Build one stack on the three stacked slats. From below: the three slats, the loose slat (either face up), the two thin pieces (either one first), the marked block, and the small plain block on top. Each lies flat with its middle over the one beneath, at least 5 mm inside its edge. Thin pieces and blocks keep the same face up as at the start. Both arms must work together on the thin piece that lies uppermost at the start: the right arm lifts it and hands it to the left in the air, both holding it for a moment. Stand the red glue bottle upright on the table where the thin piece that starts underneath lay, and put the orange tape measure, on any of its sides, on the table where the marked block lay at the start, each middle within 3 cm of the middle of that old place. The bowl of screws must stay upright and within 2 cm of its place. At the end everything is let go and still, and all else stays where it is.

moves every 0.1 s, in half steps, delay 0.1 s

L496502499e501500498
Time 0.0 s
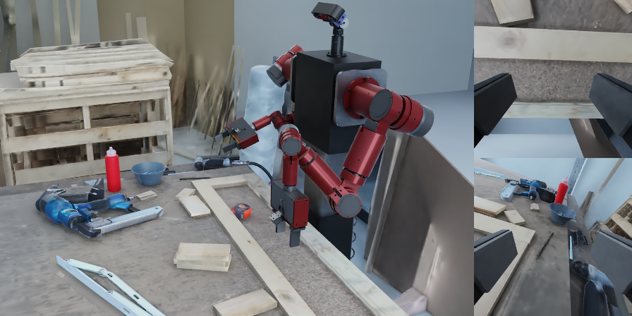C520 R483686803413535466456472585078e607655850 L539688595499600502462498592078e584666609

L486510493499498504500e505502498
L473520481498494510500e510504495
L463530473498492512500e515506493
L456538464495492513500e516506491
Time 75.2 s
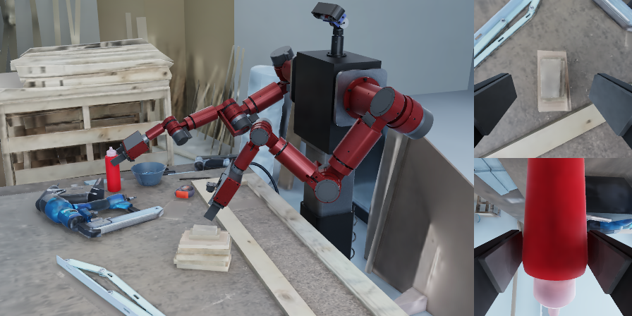C520 R373690764418550473531500405056e495647807 L482678618448585505508499600078e571659621

R500500500500500500488
R500500500500500500488
R500500500500500500494
R500500500500500500494
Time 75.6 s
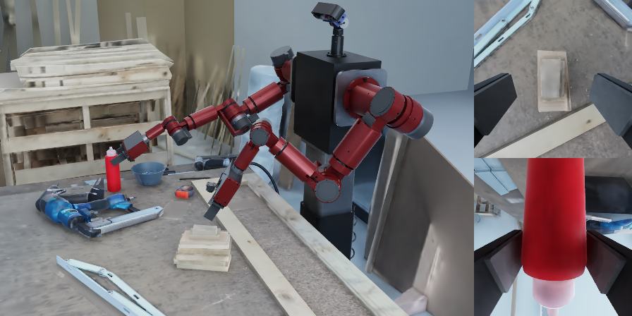C520 R373690764418550473531500405055e495647808 L482678618448585505508499600078e571659621

R500488500500500500494
R500478500500500500504
R500474500
R500472500
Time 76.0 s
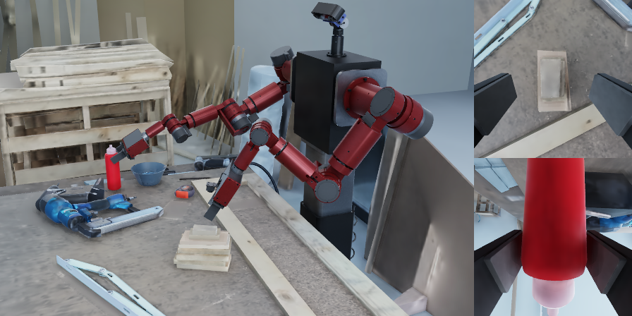C520 R374686764418550473531500405055e494647809 L482678618448585505508499600078e571659621

R498472499
R497472501
R499470502
R500470500
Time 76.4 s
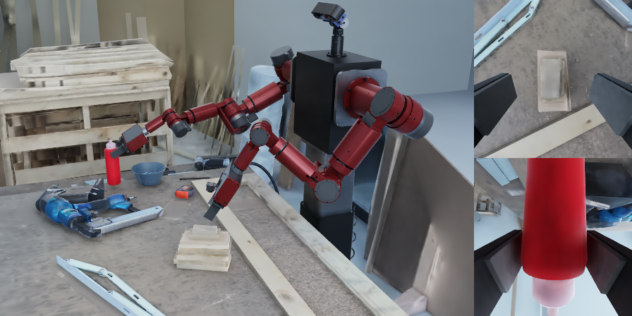C520 R374681764418550473531500405055e493647811 L482678618448585505508499600078e571659621

R498472499
R498472499
R500472500
R499470502
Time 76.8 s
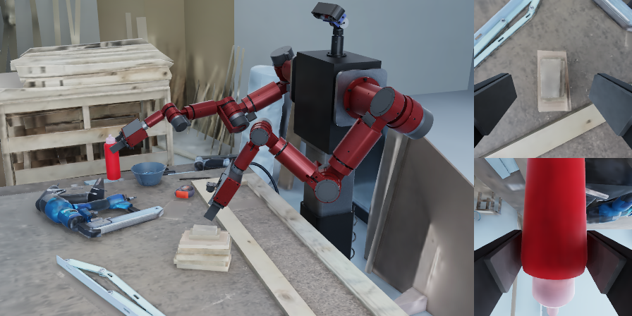C520 R374675764418550473531500405055e493646812 L482678618448585505508499600078e571659621

R497482501
R498494499
hold
hold
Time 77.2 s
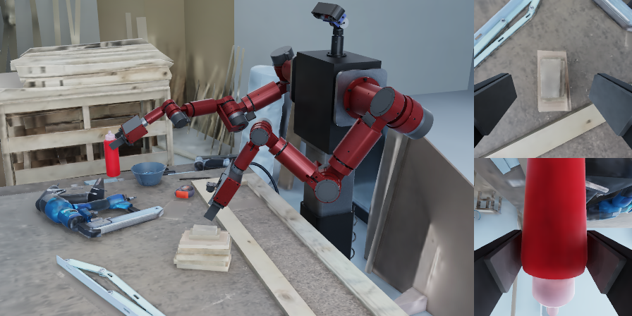C520 R374673764418550473531500405055e493647812 L482678618448585505508499600078e571659621

R505504493500498500500e502502501
R522512474503494499500e508512501
R548526452507488498500e520526499
R573536429509484499500e530540498
R596544414509480499500e539548499
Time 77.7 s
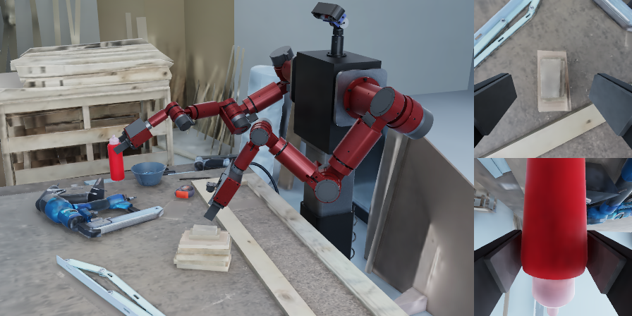C520 R383677754420552469538504408055e497651812 L482678618448585505508499600078e571659621

R619546403509478499500e549554501
R639544402506476500500e557558502
R652538405504476500500e565560503
R662528415501478498500e567554503
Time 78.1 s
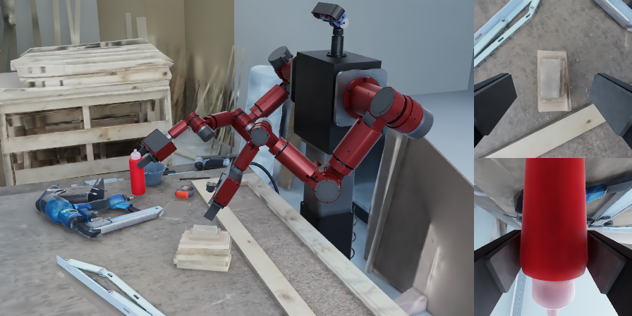C520 R411685734426554459553509416055e508662813 L482678618448585505508499600078e571659621

R665514423496480499500e570550507
R657504439494482498500e571544505
R646492452491484497500e566538505
R628486466489490496500e562530506
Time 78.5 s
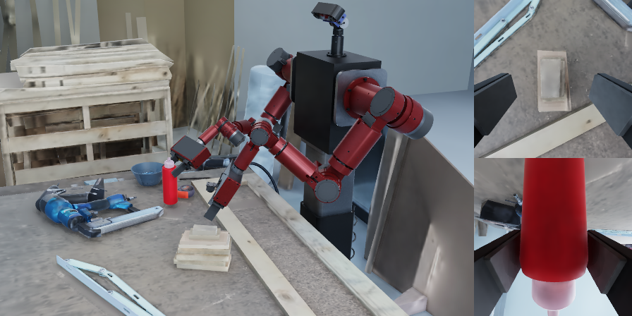C520 R448685720433552446565504424055e523672814 L482678618448585505508499600078e570659621

R602484478491492497500e552524504
R575486487492494497500e537516503
R543492494e523508502
R516498497e509502499
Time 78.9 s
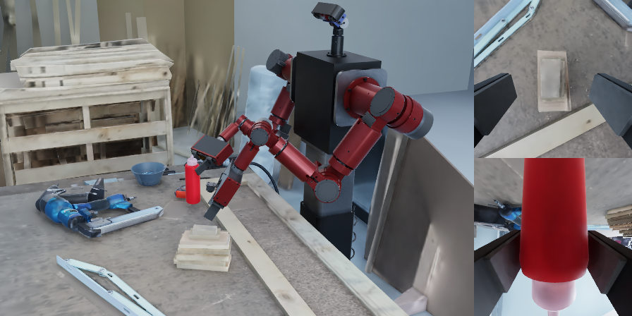C520 R461682717436550442567500426055e530676815 L482678618448585505508499600078e570659621

hold
hold
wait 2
R500512500
R500524500
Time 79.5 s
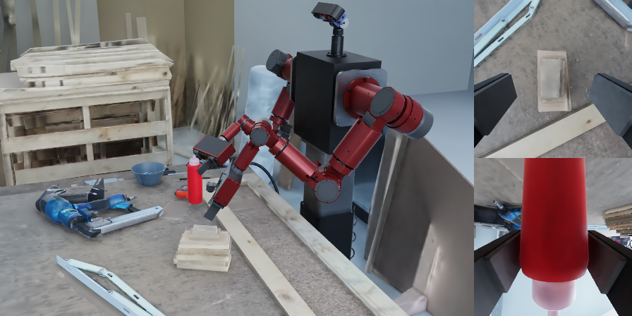C520 R462683717436550442567500426055e531676815 L482678618448585505508499600078e570659621

R499528502
R499528502
R499522502
R501518503
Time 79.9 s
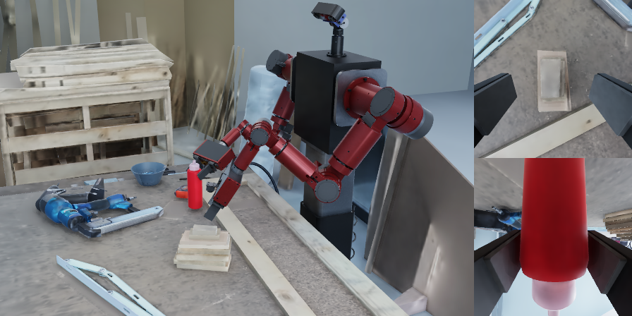C520 R462688717436550442567500426055e532677816 L482678618448585505508499600078e570659621

R499512502
R499508502
R500502500501500498516
R500502500501500498516
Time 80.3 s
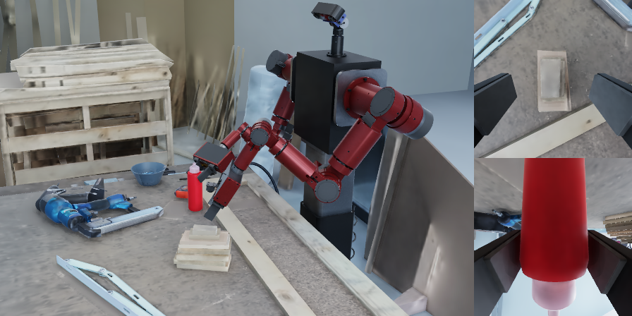C520 R462690717436551442567500426068e533677816 L482678618448585505508499600078e570659621

R500498500499500502505
hold
hold
hold
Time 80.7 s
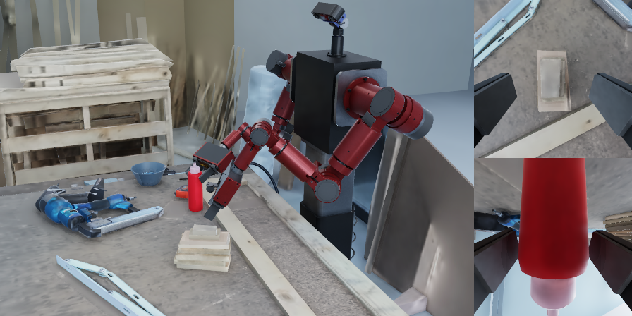C520 R462690717436550442567500426071e533677817 L482678618448585505508499600078e570659621

R506496507
R516492514
R519494518500500500508
R519494518500500500508
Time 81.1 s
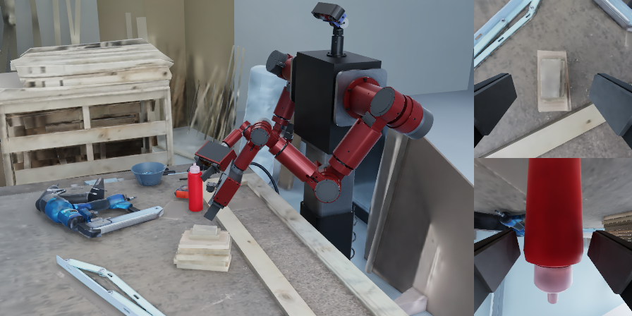C520 R464688720436550442567500426076e535678818 L482678618448585505508499600078e570659621

R518490515
R516490514
R510494508
R512492509
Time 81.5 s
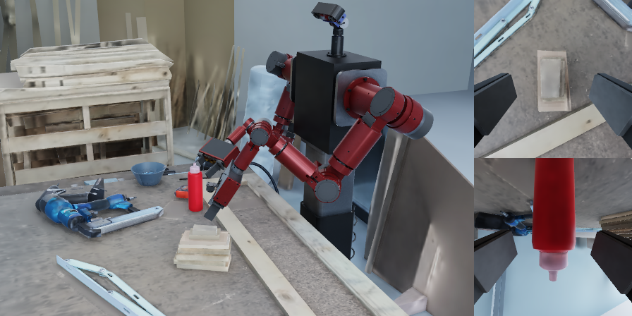C520 R468686723436550442567500426078e537678821 L482678618448585505508499600078e570659621

R516486514
R516486514
R515484512
R513480511
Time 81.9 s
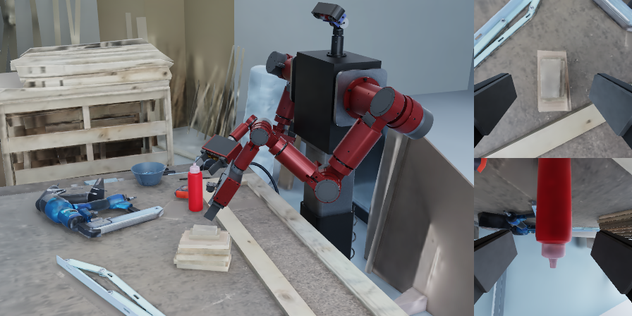C520 R470683725436550442567500426078e538679822 L482678618448585505508499600078e570659621

R511480510
R507478505
R504474501
R500482500
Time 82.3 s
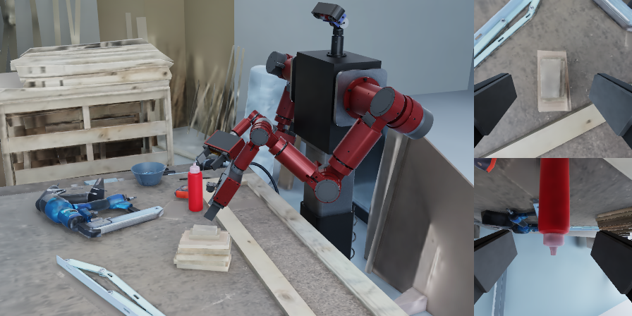C520 R472679727436551442567500426078e538679822 L482678618448585505508499600078e570659621

R500494500
hold
hold
hold
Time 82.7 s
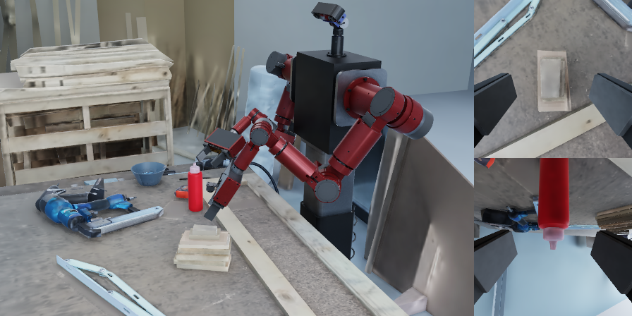C520 R472678727436550442567500426078e538679821 L482678618448585505508499600078e570659621

hold
hold
hold
hold
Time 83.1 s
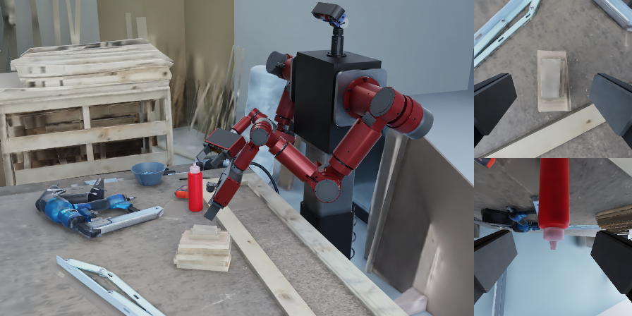C520 R472678727436550442567500426078e538679821 L482678618448585505508499600078e570659621

hold
hold
hold
hold
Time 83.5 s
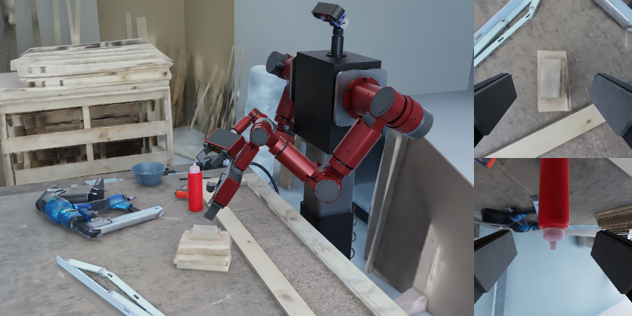C520 R472678727436550442567500426078e538679821 L482678618448585505508499600078e570659621

hold
hold
hold
hold
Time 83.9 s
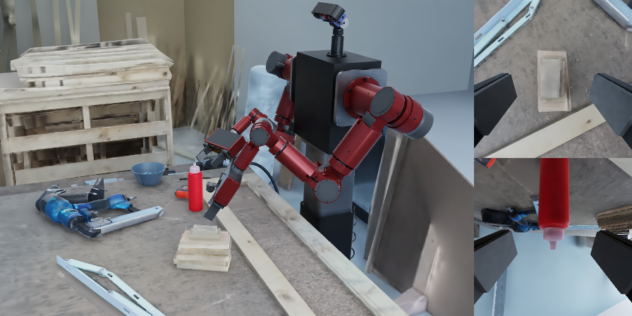C520 R472678727436550442567500426078e538679821 L482678618448585505508499600078e570659621

done
